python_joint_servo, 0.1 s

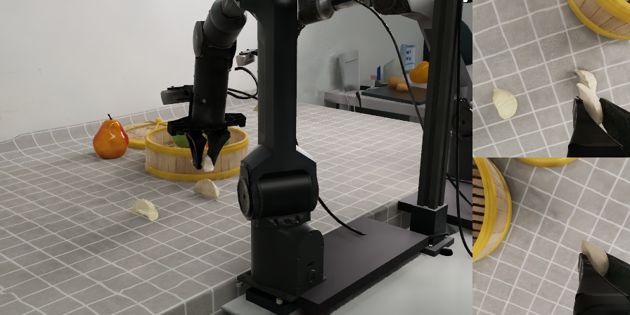R joints 6 119 -100 6 60 -21, 477 -236 90, 24 10 -97, 40 -92 0, 18. L joints -28 93 -58 3 46 -12, 297 146 76, 20 -7 -98, -32 -95 0, 21. Camera -479 900 401, 65 -70 -28, -73 -68 0
right.servo_j([0.101, 2.081, -1.737, 0.101, 1.041, -0.358])
right.gripper.move(0.018)
left.servo_j([-0.495, 1.625, -1.017, 0.050, 0.810, -0.211])
left.gripper.move(0.021)

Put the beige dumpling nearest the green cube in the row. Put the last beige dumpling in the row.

right.gripper.move(0.000)
left.servo_j([-0.407, 1.637, -0.957, 0.077, 0.732, -0.314])
left.gripper.move(0.000)
